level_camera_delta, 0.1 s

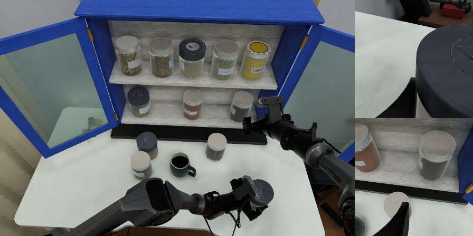R 276 633 491, -7 65 76, 100 0 9, 99. L 292 856 320, 86 40 31, 34 0 -94, 85. Camera 965, 0 79 62, 100 0 0

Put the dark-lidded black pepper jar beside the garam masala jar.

R500500500500500500501 L504473499502500496489
